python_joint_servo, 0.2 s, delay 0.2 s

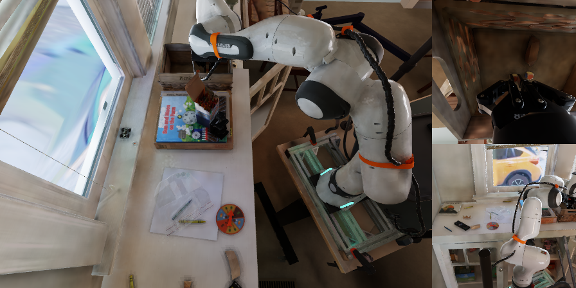R joints -42 37 -27 -80 18 118 38, 349 -655 28, 4 -8 -100, 94 -34 6, 16. Camera 555 57 744, -15 -42 -89, -94 33 0
arm.servo_j([-0.731, 0.643, -0.470, -1.389, 0.313, 2.065, 0.670])
arm.gripper.move(0.016)

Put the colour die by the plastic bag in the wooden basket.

arm.servo_j([-0.726, 0.634, -0.473, -1.400, 0.311, 2.064, 0.678])
arm.gripper.move(0.027)
